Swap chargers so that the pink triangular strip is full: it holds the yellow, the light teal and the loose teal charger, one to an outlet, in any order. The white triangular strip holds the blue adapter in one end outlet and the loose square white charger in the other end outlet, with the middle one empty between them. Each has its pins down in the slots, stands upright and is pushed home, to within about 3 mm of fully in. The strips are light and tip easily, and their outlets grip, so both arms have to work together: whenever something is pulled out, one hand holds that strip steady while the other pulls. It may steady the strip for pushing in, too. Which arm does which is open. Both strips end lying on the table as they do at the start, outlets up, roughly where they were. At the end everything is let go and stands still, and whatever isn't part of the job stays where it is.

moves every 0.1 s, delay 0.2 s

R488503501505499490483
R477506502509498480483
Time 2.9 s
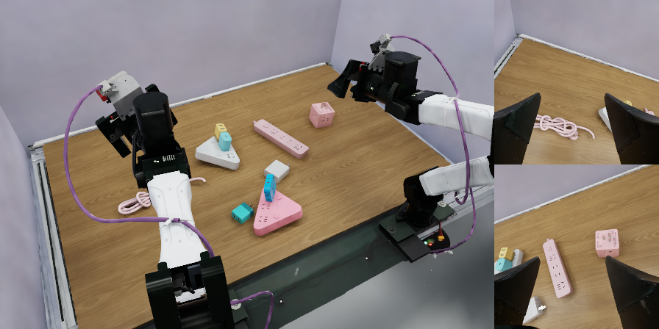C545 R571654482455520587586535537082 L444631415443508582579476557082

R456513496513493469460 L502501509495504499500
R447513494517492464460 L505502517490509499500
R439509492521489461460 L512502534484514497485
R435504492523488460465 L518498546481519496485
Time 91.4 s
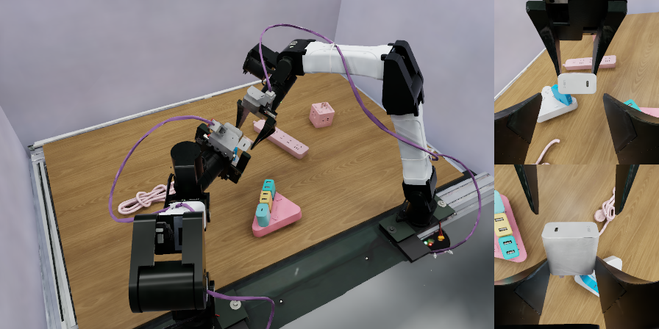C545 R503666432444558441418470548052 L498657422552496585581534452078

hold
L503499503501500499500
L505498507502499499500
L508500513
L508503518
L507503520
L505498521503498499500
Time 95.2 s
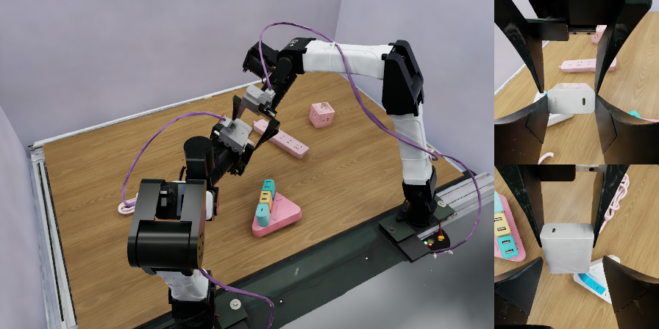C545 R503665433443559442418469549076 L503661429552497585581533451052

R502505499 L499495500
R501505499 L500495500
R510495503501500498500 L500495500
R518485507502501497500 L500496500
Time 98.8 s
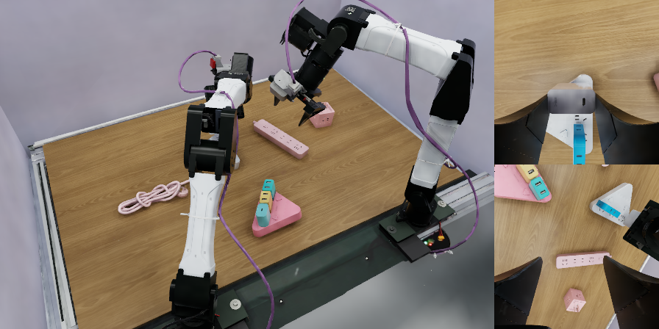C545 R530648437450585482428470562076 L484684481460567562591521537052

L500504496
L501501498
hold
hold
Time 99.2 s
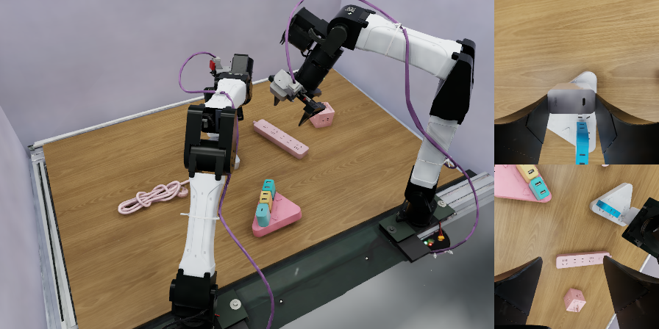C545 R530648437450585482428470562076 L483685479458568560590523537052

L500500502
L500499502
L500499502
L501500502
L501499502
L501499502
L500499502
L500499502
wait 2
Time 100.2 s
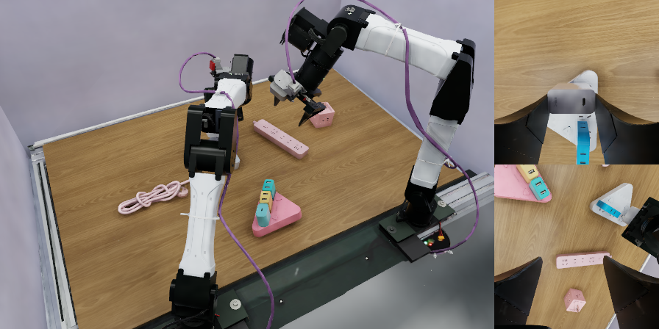C545 R530648437450585482428470562076 L483685479458569559590523537052

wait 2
L500500500
L499499499
L499501499
L499502499
L499502499
L500502499
L500502499
L500502499
L500502499
L500502499
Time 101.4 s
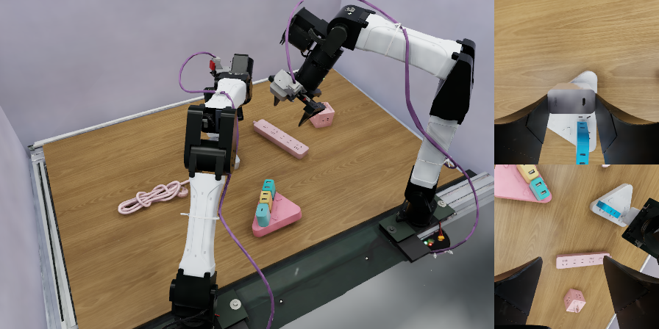C545 R530648437450584482427470562076 L483685479458568560590523537052

hold
L500498499
L501497500
L501497500
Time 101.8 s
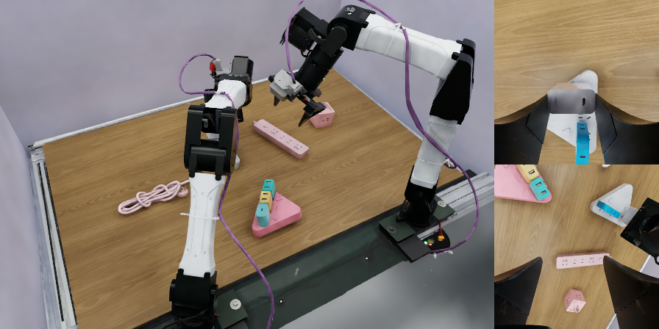C545 R530648437450584482427470562076 L483686479458569559590523537052

L501497499
L501497499
L501497499
L501497499
L501497499
L501495500
L500494501
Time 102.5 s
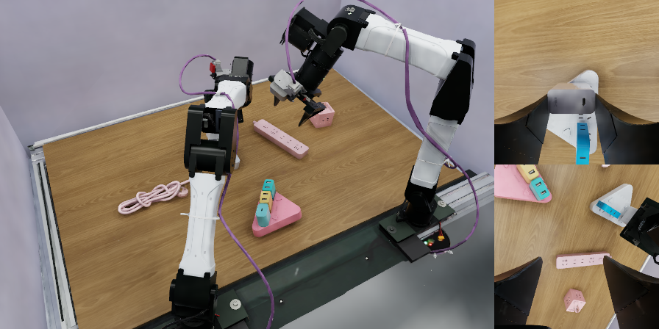C545 R530648437450584482427470562076 L483687479458569559590523537052

L500494501
L500495501
L501495501
L500495501
L500495501
L500495501
L500497501
L499498500
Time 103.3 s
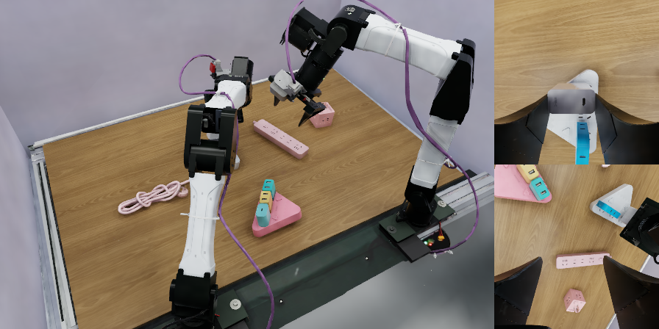C545 R530648437450584482427470562076 L484686479458569559590523537052

L500498500
L499498500
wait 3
L499506500498499501490
L500512500497499501490
L500517499496499501490
L499527497494499502490
L499530495493499502490
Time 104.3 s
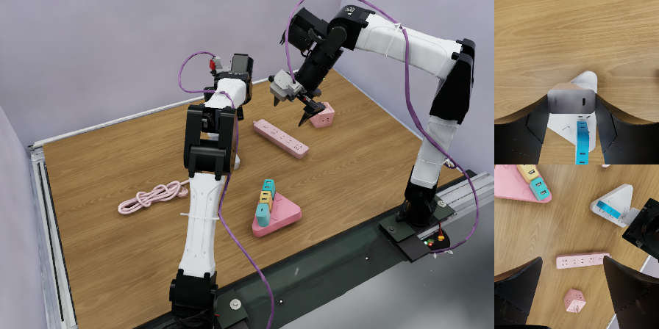C545 R530648437450584482427470562076 L484684480459568560590522537052

L499530496493499502490
L499530496494499502490
L498529497494499502490
L498530497494499502490
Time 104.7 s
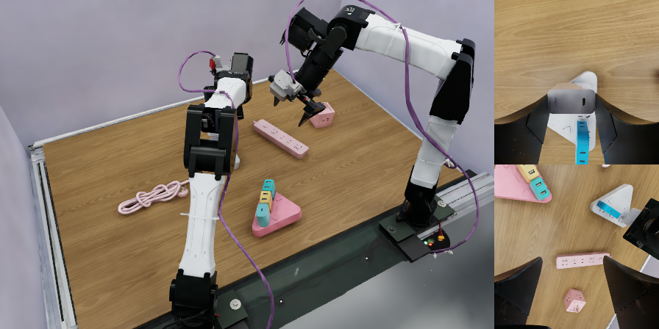C545 R530648437450584482427470562076 L484684480459568560590522537052

L498530497494499502490
L499528497494499501490
L498520497496499501490
L499515497497500500490
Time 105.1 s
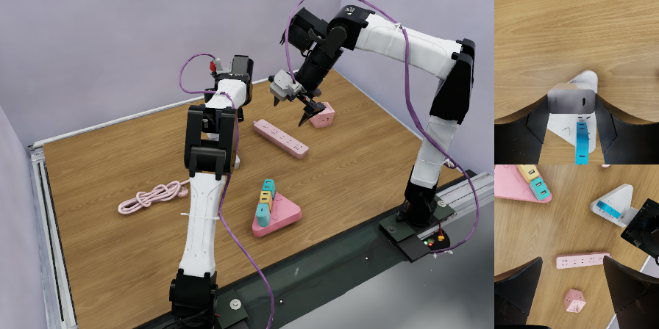C545 R530648437450584482427470562076 L484686479458569559590523537052

L500509497
L501509497
L499516493496500500490
L498524490494500500490
L496539479487500500490
L494553469481500500490
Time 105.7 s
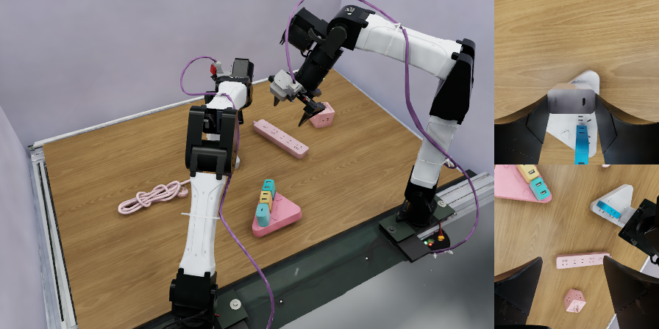C545 R530648437450584482427470562076 L483689480457569558590525537052

L493565460475501500490
L491577451470501501490
L492576452470501500490
L492571453471501500490
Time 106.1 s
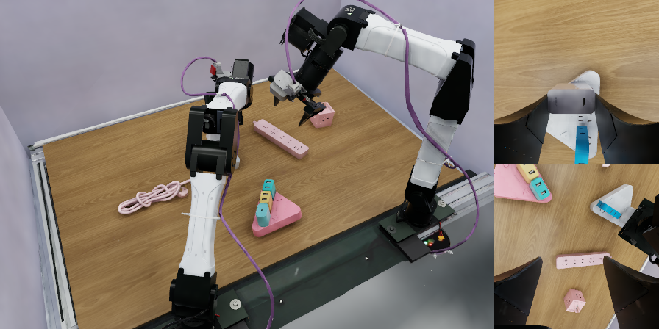C545 R530648437450584482427470562076 L483689479456569558589525537052

L492569455472501500490
L492571454472501500490
L492570455472501500490
L492570455472501500490
L492569455472501500490
L492570454472501500490
L494556463477501500490
L495541471483500501490
L496527479488500501490
L498514486493500501490
L499500493498500501490
L500486501503500501490
L500487501503500501529
L499488501502500501529
L498488500502499501525
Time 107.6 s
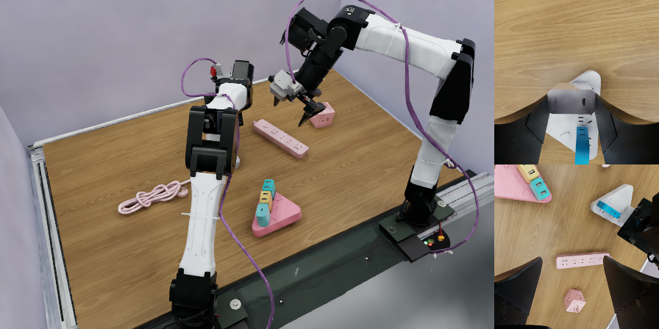C545 R530648437450584482427470562076 L483690479456569557589526537054

L498488500
L499488500
L499488501
L499489501
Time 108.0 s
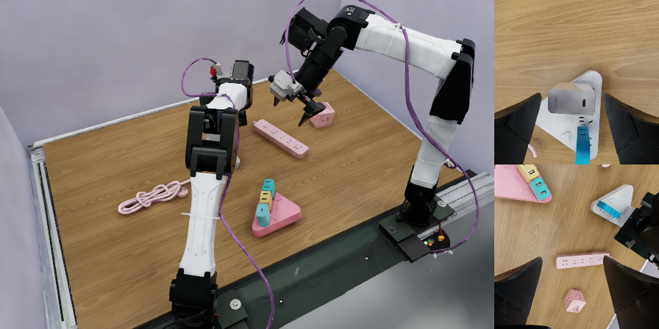C545 R530648437450584482427470562076 L483690479456569557589526538080

L501485498500500500500
L502483494497500500500
L500466494498501500500
L498452494499501499500
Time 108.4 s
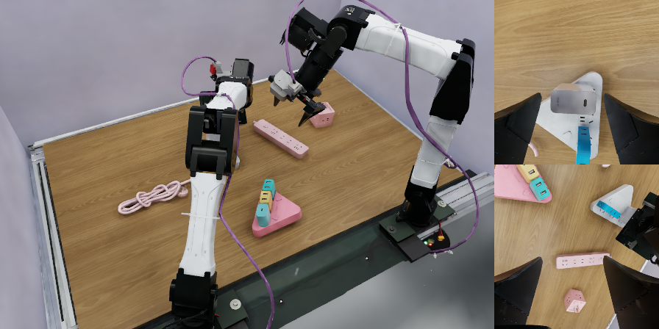C545 R530648437450584482427470562076 L482688479455568557589526538080

L490449490499501498500
L481450486499501497500
L474461481498501496500
L468462480498500496500
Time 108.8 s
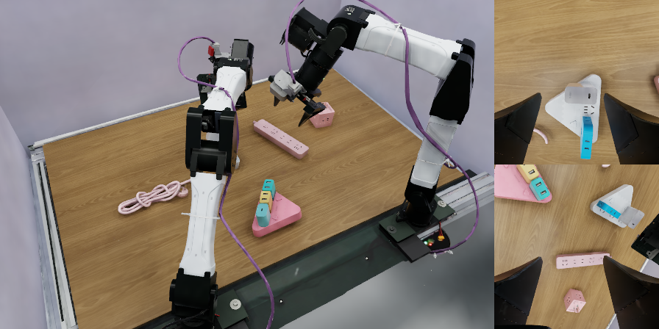C545 R530648437450584482427470562076 L482673480455567560589524539080

L475477486498500495500
L487495492497501495500
L500505495497503495500
L505508496496503496500
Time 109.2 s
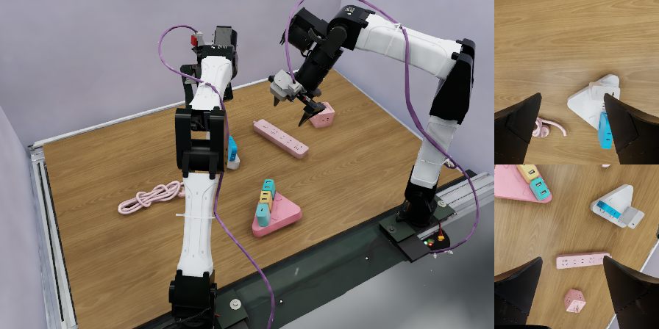C545 R530648437450584482427470562076 L472665476454568557588523542080

L506506497497503496500
L505505497498503497500
L505505499498503497500
L505504499499503497500
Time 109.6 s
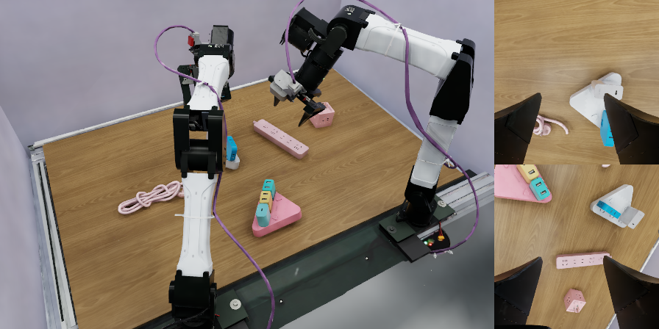C545 R530648437450584482427470562076 L472665476455570556588523541080

L504503499499502497500
L502503499
hold
hold
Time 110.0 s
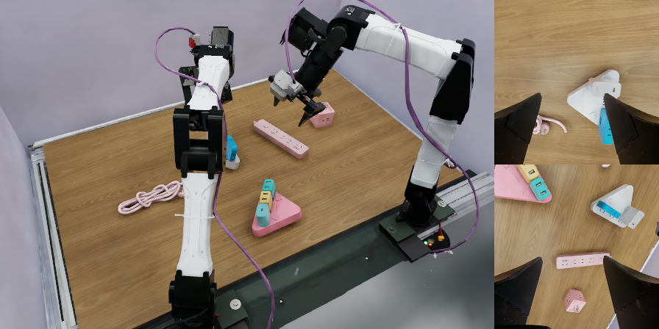C545 R530648437450584482427470562076 L473666475458571556589521540080

L498499499
L498499499
L498499499
L498497500
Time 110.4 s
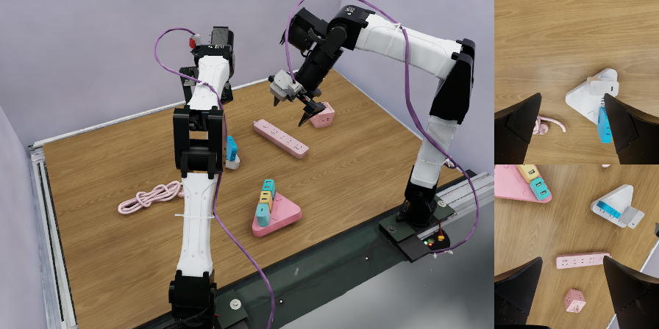C545 R530648437450584482427470562076 L473667475459572556590520539080

L498497500
L499496500
L499496500
L499497500
L499497500
L500497500
L500497500
L500497500
L500498500
L500498500
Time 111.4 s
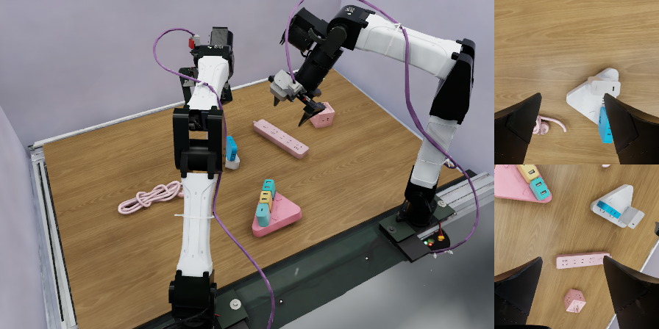C545 R530648437450584482427470562076 L473667475459572556590521539080

L500499500
L500499501
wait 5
L500502500
L500503499
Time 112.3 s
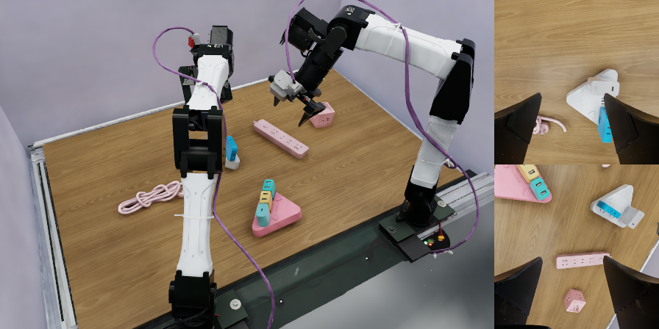C545 R530648437450584482427470562076 L473666475459572557590520539080

L500504499
L500503500
L500504500
L500504500
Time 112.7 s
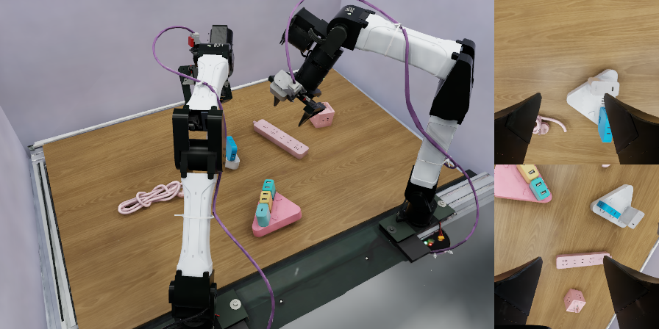C545 R530648437450584482427470562076 L473665475459572557590520539080

L500503500
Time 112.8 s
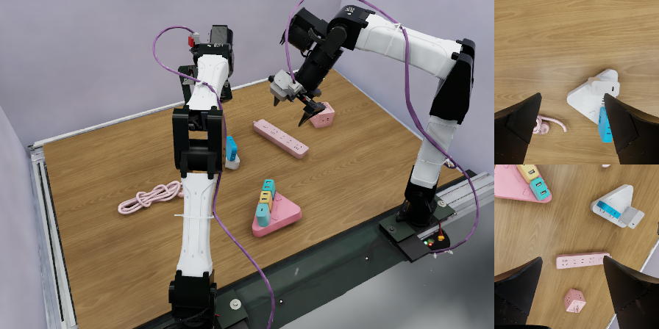C545 R530648437450584482427470562076 L473665475459572557590520539080

done
